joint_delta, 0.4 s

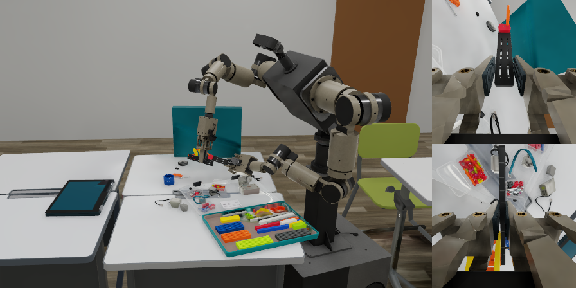R joints -117 -108 -45 48 -39 53 -72, 469 -13 139, 25 23 -94, 82 47 33, 5. L joints -130 -91 148 -105 -35 38 -19, 335 -38 91, 18 -95 -27, -53 -32 78, 23. Camera 993 1618 833, -32 -88 -34, -94 34 0

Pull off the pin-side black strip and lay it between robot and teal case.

R476495474440528546509495 L509460519513575530536477
